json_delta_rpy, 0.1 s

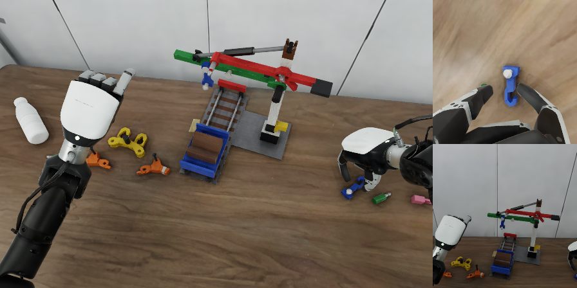R 486 -323 40, -32 -26 -91, 65 64 -41, 31, tips -9 129 179, -6 181 173, -12 129 110, -34 125 105, -51 127 109. L 572 189 219, 86 -18 -47, 28 -60 75, 38, tips 55 126 171, 50 186 164, 41 132 105, 62 128 97, 78 128 96. Camera 170 -50 759, 46 6 -88, 12 -99 -1

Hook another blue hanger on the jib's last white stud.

{"right": {"position": {"x": 0.2, "y": -0.3, "z": 0.7}, "rotation": {"roll": -0.1, "pitch": 0.0, "yaw": 0.1}, "grip": 0.27}, "left": {"position": {"x": -4.0, "y": 11.2, "z": -3.6}, "rotation": {"roll": -3.2, "pitch": 2.1, "yaw": 0.6}, "grip": 0.44}}
